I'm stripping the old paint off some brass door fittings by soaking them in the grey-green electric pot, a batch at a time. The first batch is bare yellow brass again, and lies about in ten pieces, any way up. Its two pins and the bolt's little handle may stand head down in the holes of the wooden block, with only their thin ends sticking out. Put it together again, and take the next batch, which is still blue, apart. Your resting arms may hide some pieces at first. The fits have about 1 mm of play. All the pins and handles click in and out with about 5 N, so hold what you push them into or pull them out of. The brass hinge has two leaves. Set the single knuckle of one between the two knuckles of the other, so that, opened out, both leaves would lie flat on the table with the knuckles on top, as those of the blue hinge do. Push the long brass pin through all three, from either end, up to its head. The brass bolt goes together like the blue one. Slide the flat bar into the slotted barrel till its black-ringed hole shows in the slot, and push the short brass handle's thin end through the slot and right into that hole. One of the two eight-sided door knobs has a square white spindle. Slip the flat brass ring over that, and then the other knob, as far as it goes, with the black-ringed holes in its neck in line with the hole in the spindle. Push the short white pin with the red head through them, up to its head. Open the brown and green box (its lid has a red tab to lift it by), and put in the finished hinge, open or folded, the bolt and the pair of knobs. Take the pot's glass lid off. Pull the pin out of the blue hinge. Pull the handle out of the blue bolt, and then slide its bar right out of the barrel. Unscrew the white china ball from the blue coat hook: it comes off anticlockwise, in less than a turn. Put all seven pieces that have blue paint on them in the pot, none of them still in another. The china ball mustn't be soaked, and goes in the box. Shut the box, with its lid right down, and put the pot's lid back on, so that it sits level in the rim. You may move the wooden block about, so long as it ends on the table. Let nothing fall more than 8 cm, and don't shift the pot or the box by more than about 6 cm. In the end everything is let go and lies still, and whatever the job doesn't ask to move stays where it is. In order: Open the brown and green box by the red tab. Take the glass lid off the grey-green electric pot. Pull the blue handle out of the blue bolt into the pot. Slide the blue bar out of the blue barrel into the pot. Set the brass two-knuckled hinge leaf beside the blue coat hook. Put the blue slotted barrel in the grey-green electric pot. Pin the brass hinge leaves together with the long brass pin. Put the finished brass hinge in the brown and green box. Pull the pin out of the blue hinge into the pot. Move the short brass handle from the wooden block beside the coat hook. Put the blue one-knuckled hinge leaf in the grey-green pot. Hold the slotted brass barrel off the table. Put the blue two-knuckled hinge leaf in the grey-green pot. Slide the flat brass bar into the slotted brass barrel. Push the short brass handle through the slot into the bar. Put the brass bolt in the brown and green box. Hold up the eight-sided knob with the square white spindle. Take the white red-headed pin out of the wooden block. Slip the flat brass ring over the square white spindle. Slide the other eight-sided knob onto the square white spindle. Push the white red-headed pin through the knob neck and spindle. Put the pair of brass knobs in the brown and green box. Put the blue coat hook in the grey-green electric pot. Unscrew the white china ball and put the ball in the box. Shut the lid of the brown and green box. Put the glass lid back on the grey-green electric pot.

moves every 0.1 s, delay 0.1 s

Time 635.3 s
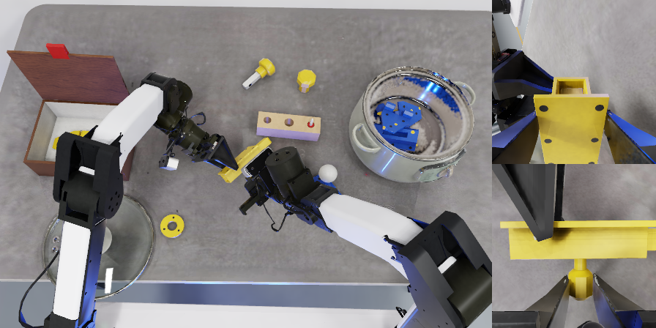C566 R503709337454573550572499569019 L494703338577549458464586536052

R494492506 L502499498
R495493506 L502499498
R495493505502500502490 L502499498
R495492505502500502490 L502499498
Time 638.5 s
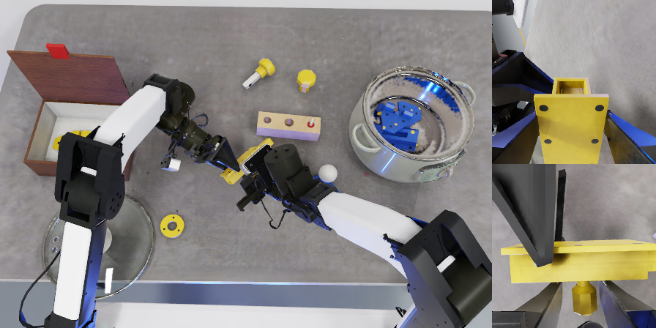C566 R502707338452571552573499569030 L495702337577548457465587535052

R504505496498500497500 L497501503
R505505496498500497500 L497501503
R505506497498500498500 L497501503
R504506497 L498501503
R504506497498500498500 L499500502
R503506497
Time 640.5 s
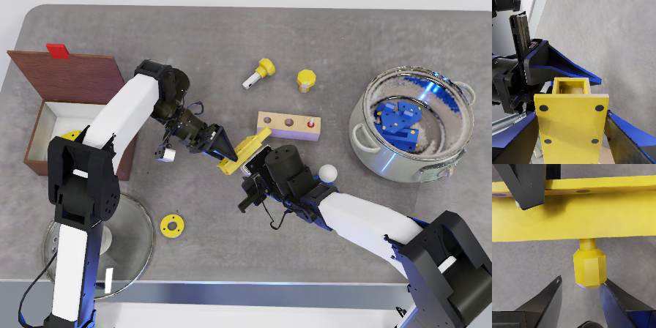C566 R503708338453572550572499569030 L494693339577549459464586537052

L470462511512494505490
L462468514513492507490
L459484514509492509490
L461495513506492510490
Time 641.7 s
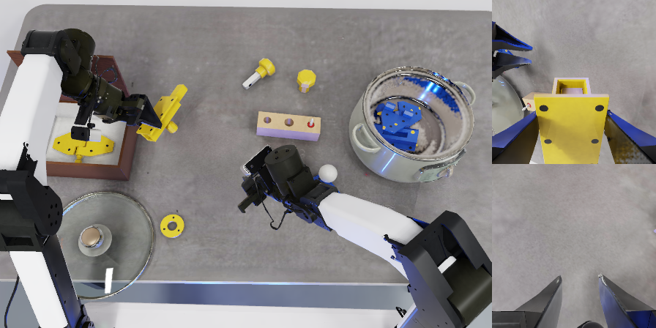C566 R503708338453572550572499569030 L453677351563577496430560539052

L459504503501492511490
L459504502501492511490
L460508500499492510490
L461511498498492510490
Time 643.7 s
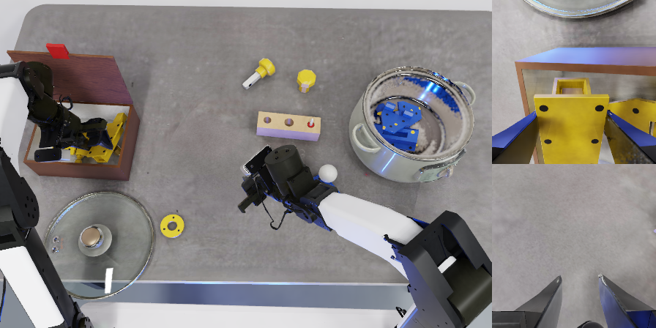C566 R503708338453572550572499569030 L422703350542591497410542513052

L497512499
L497510499
L497507500
L497504500
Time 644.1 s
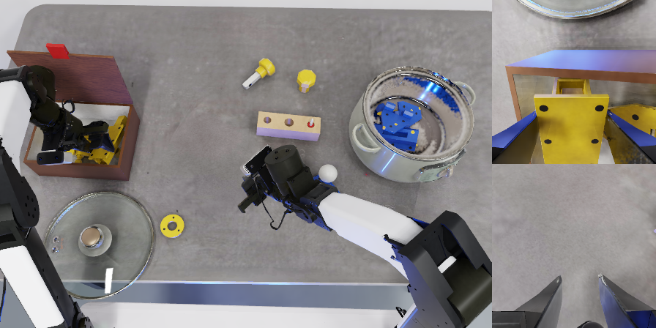C566 R503708338453572550572499569030 L422705350542591497410542513052

L498504500499501502514
L497504500499501502512
L497503499499501502510
L498504498
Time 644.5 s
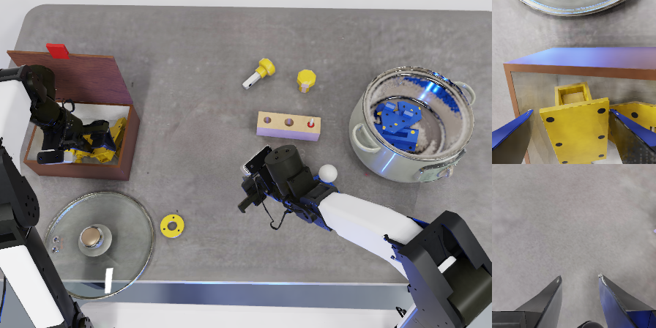C566 R503708338453572550572499569030 L421705351542591498410542513062

L498503498
L499502498
hold
hold
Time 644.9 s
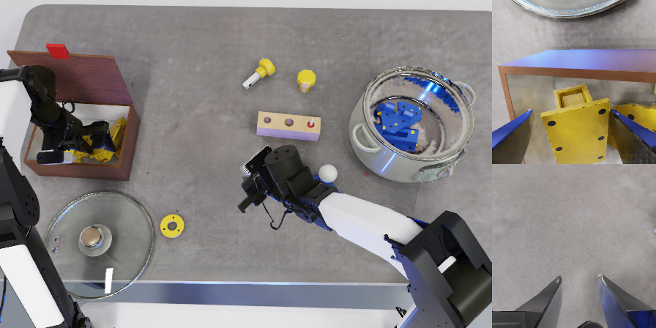C566 R503708338453572550572499569030 L421706351541591497410541513062

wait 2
L500487500
L500475501
L500462502502501500500
L501457501503502500500
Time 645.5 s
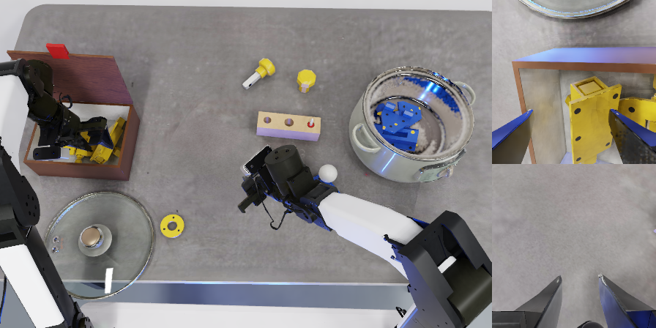C566 R503708338453572550572499569030 L421701351541591496410541513062

L502458504508504501500
L503463506511507502500
L503467511515509502494
L503469513518511503494
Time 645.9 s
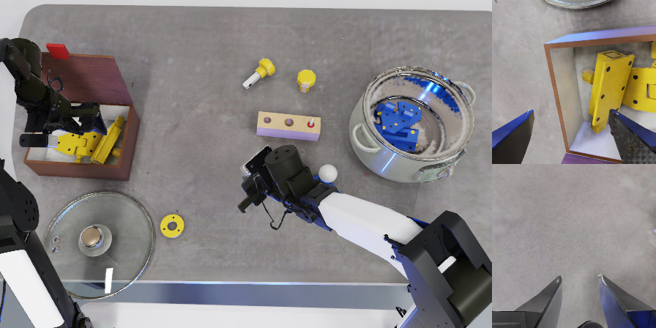C566 R503708338453572550572499569030 L422686353539592503410538523062

L503469514519511504490
L503468516520512505493
L503467515521512505489
L503466514521512505493
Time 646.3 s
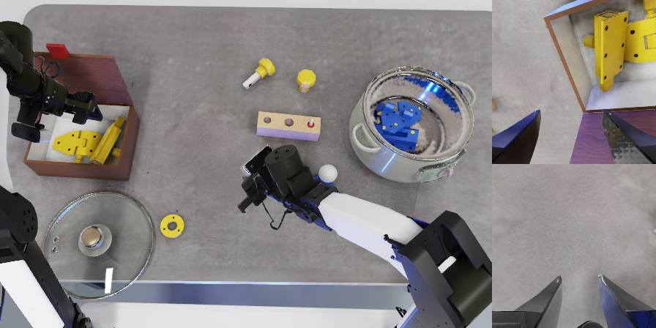C566 R503708338453572550572499569030 L423676357537591517414527542050

L504464513521512506490
L504464513520512506493
L504463512521512507490
L504462511521511507494
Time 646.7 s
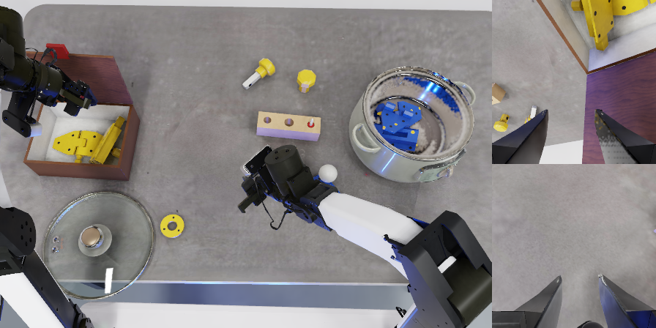C566 R503708338453572550572499569030 L426664360535588531420511559038

L505465510520512507500
L506468511520512508500
L506477514518514509500
L507483516517515509500
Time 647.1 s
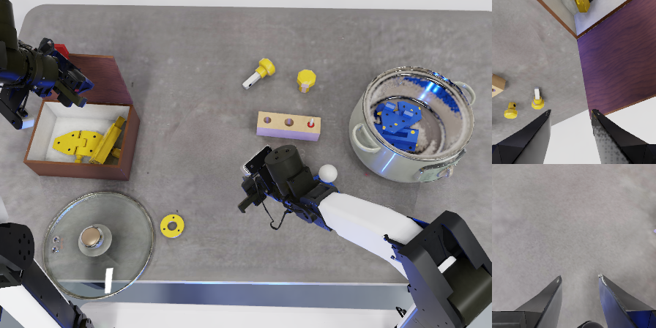C566 R503708338453572550572499569030 L428653362535582545430491571033

L507491518516516510500
L508494520516517510500
L509495520515517511500
L509495520515516511500
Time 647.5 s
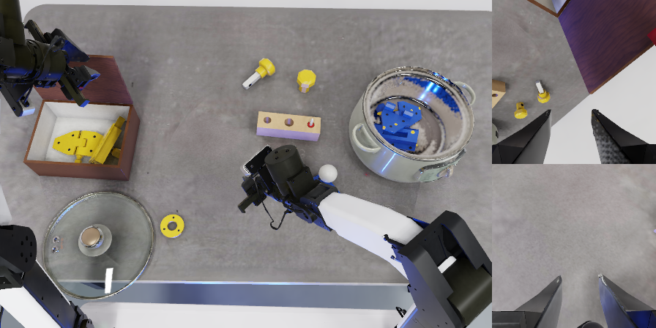C566 R503708338453572550572499569030 L432651367536578551447472580033

L509495519516516511500
L509493519516516511500
L509494519516516512500
L510493519516516512500
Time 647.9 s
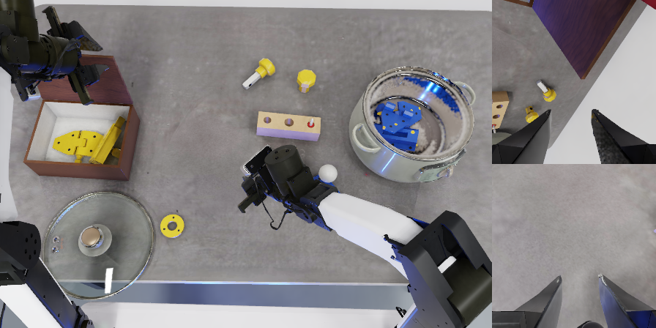C566 R503708338453572550572499569030 L436651372538575554468455584033

L510492519517516512500
L510493519517515512500
L510493519517515512500
L511493518517515512500
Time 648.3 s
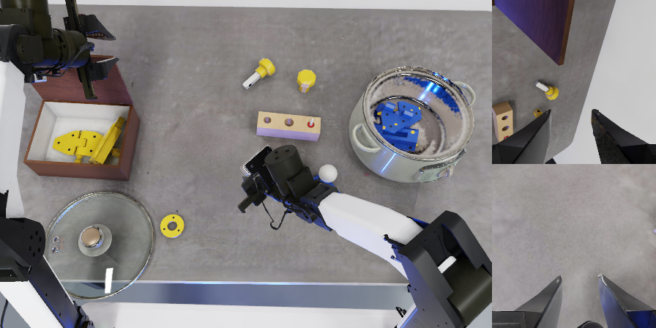C566 R503708338453572550572499569030 L441650376540571558488441580033

L511493518517515512500
L511492518518515512500
L511492517518514512500
L512492517518514512500
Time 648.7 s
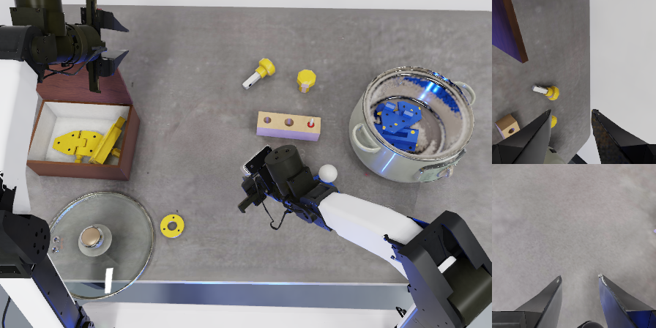C566 R503708338453572550572499569030 L446650381542566562514428568033

L513491516518514512500
L513491516518514513500
L513491515518514513500
L514491515518514513500
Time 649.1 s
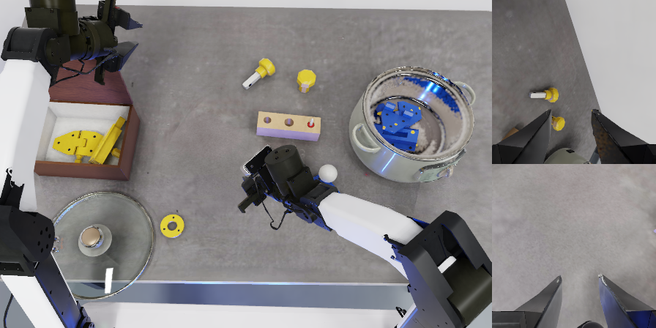C566 R503708338453572550572499569030 L452649384545561565535421551033

L514490515519513512500
L514489515519513512500
L514488514520513512500
L514489514520513513500
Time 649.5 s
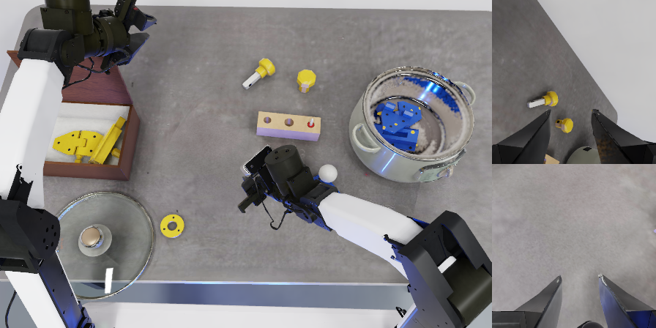C566 R503708338453572550572499569030 L457649388548556567552420529033

L515488513520512513500
L516489512520512512500
L515488512520512512500
L515488512520511512500
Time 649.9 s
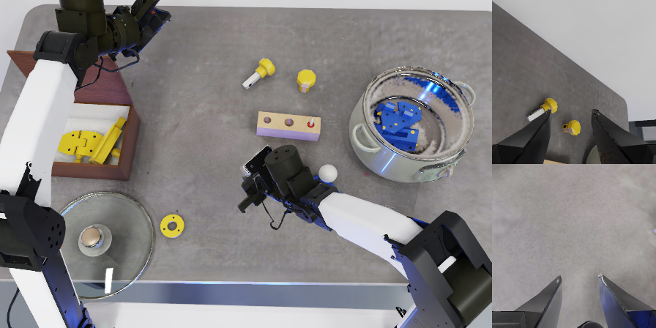C566 R503708338453572550572499569030 L463648390551551569565424508033

L516488511520511513500
L516487510521511513500
L515488510521511512500
L515488510521510512500
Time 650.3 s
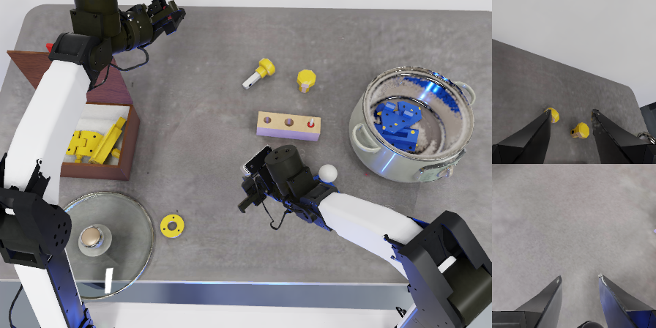C566 R503708338453572550572499569030 L470647392555544571575437481033

L516488509521510512500
L517488507521510512500
L516491508521509512500
L516493508520509512500
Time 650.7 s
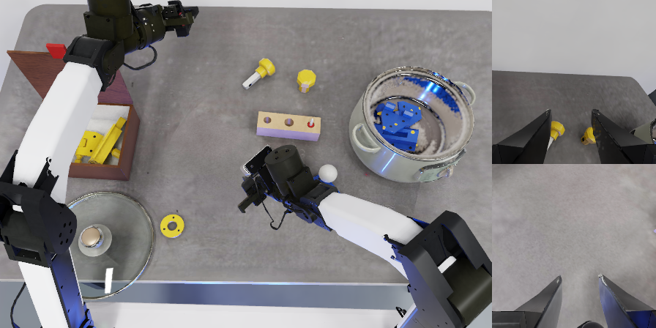C566 R503708338453572550572499569030 L476645394558537572579454460033

L516507510517508512500
L516519511513508511500
L513528511509506510500
L510530510506505508500
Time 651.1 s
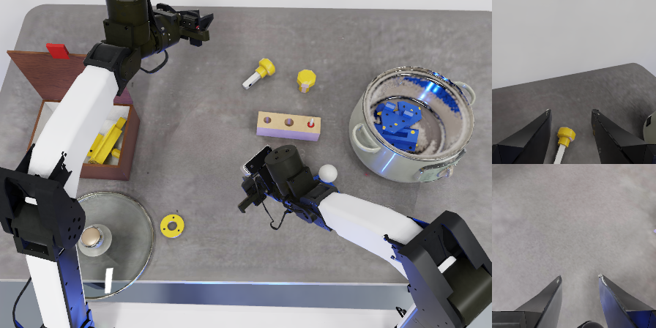C566 R503708338453572550572499569030 L482652396561536570579472446033

L509529510506505507500
L505515508505503504500
L505516506505503504500
L507520506505504505500
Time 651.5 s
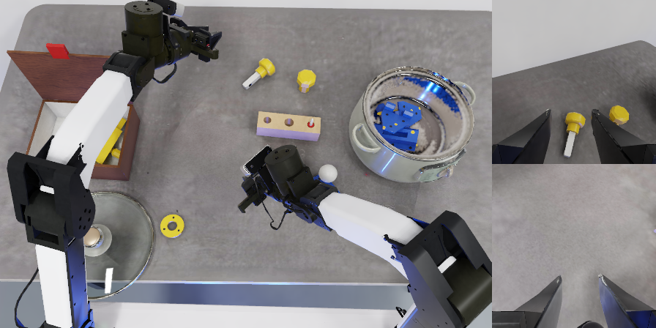C566 R503708338453572550572499569030 L485664398562540567578479441033

L509531507504505506500
L507522505503503504500
L506519504504503504500
L507521505505504504500
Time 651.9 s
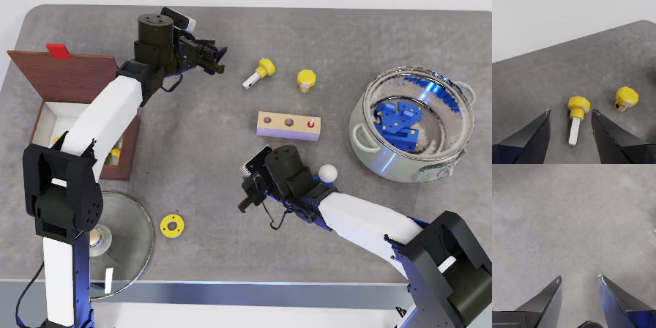C566 R503708338453572550572499569030 L488676398562545564576484437033

L508531505504505506500
L505522504504503504500
L505519503505504504500
L506522503505504504500
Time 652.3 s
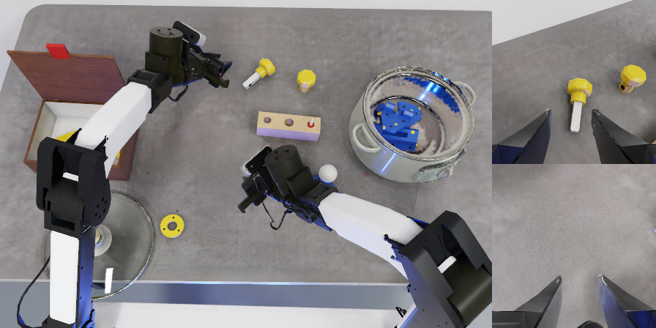C566 R503708338453572550572499569030 L490687398562549561574488434033

L507532502504505505500
L506522501503504504500
L506518503504504503500
L507517505505503503500
